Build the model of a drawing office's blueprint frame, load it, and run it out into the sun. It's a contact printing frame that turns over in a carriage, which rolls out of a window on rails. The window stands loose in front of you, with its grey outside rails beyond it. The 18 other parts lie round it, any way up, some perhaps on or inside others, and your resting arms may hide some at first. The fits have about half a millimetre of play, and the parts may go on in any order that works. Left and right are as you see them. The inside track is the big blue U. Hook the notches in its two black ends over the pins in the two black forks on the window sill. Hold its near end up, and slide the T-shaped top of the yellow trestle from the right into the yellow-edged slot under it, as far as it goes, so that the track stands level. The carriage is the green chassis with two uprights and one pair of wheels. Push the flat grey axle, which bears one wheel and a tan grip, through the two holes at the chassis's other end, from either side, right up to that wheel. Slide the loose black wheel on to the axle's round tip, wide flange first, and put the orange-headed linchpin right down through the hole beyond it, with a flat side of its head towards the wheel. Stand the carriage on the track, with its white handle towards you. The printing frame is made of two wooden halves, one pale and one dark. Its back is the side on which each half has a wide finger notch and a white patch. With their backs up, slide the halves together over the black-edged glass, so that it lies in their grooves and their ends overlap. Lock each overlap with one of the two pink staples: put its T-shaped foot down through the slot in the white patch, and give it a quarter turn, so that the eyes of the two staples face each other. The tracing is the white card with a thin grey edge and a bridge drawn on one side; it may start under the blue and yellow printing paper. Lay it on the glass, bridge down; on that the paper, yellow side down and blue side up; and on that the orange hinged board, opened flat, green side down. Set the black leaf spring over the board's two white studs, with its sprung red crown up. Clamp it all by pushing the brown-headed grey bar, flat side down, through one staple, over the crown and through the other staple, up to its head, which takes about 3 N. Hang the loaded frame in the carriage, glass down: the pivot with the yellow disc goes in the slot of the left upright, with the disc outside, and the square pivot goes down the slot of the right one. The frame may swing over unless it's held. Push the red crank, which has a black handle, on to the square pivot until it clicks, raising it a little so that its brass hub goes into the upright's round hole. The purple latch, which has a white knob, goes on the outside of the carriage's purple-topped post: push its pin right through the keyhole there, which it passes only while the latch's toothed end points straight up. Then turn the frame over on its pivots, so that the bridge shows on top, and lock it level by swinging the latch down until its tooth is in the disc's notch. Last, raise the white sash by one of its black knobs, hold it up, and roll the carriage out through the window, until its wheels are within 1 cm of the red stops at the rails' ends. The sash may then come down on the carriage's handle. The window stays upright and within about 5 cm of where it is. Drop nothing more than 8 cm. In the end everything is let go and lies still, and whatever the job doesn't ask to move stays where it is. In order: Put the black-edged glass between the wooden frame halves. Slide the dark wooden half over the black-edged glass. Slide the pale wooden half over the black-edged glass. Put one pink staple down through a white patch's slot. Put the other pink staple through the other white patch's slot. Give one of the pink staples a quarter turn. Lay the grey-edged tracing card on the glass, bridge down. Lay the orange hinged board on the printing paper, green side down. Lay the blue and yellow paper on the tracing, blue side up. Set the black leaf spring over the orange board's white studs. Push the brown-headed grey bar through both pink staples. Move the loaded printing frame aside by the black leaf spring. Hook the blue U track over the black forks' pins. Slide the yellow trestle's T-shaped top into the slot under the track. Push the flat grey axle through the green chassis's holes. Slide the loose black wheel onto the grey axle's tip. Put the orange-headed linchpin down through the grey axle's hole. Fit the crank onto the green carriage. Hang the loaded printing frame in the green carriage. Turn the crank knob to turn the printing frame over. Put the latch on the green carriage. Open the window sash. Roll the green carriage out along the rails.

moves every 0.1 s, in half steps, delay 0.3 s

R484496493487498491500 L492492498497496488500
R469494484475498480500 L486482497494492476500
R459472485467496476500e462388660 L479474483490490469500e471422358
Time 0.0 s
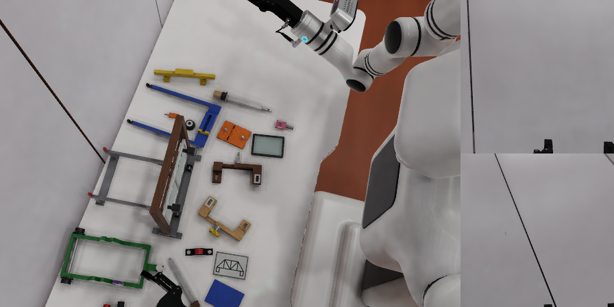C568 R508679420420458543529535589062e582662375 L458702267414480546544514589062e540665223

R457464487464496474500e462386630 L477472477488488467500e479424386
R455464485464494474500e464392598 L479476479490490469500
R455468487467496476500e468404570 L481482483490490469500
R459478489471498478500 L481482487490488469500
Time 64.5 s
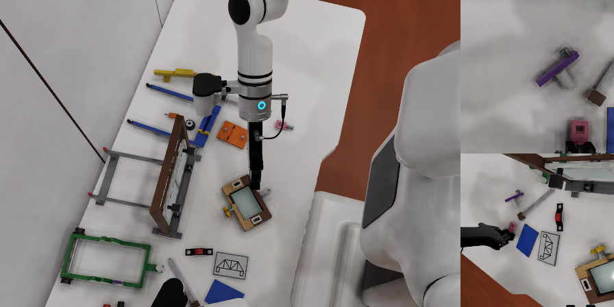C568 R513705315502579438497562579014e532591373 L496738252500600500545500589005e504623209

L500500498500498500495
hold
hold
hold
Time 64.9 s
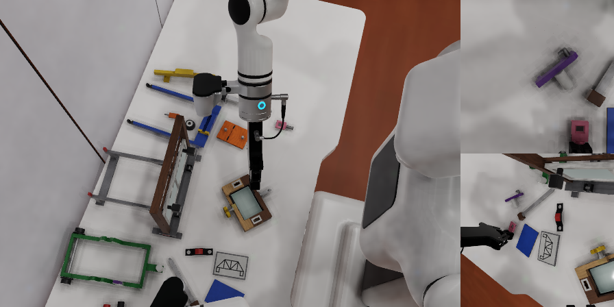C568 R513705315502579438497562579014e532591373 L495738252500600500546500589005e504623209

hold
L502478506502504502495
L503454512504508506495
L500460530507518514495
L501476542511526521495
L511486551513528519495
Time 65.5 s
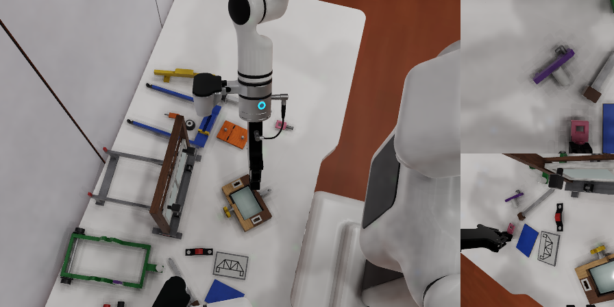C568 R513705315502579438497562579014e532591373 L497733253499600502548499588005e504622209

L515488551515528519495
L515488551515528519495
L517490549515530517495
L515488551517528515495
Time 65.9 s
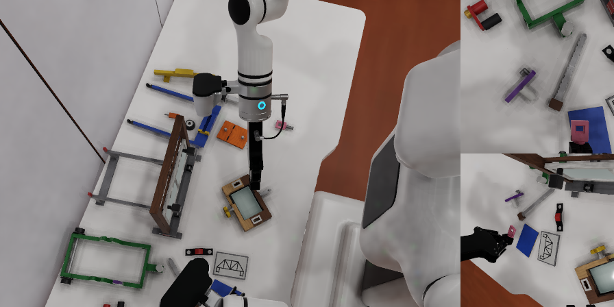C568 R513705315502579438497562579014e532591373 L498729263486598513564499577005e505622207

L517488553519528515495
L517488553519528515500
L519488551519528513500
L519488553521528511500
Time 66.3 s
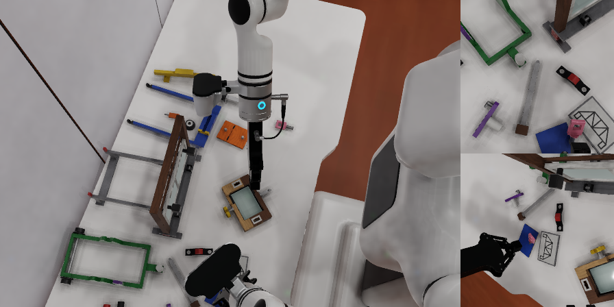C568 R513705315502579438497562579014e532591373 L500726274478593528578500562000e509626204

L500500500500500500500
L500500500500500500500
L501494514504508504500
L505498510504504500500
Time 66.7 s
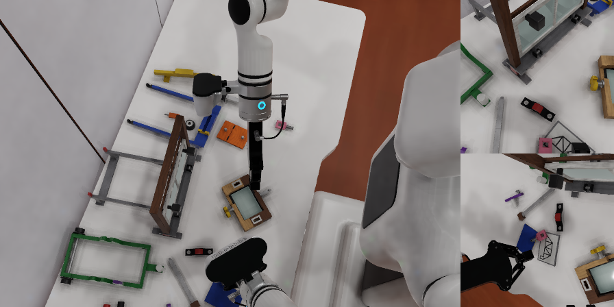C568 R513705315502579438497562579014e532591373 L503725280477589539585499552000e512628201

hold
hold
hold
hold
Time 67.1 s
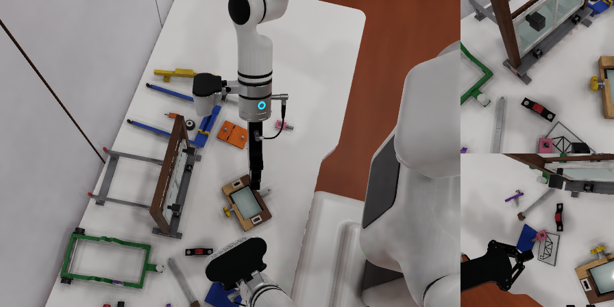C568 R513705315502579438497562579014e532591373 L503724282477588542587499549000e511627202

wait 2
L497500488486502493514
L494498476473504484512
L482492475467506484509
L482492475467506484500
L485492479469504486500
L489492485475502488500
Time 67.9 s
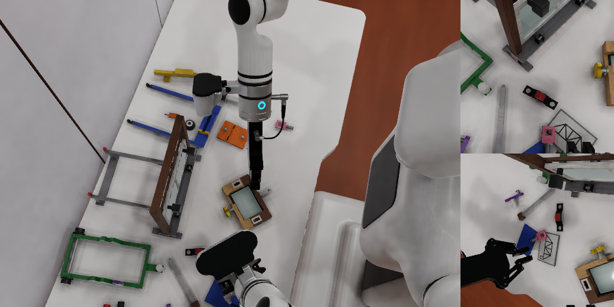C568 R513705315502579438497562579014e532591373 L503725277487595527588499548011e504620210

L495496488481504491500
L498498494488502495500
L498498494488500495500
L499500490487502491500
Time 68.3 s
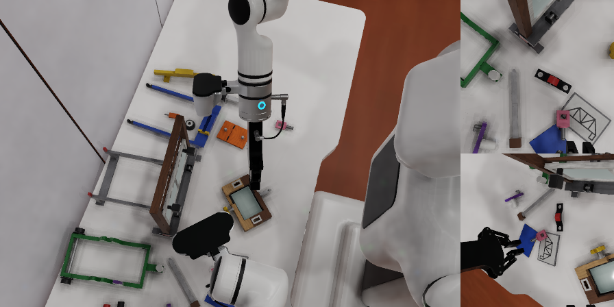C568 R513705315502579438497562579014e532591373 L500724273496599509589500545011e496610223

L497498488485502491500
L499498488484502493500
L498498494488502495500
hold
